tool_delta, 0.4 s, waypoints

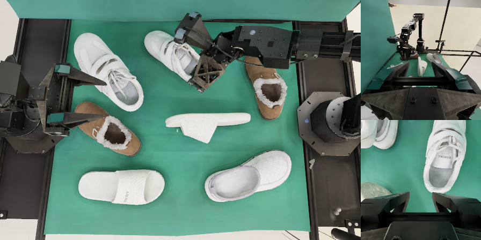R 54 625 269, -33 94 9, 50 10 86, 38. L -175 492 150, 100 6 -2, -1 -4 -100, 69. Camera 767, 0 98 21, 100 0 0

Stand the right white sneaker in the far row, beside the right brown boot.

R534513549487472518499
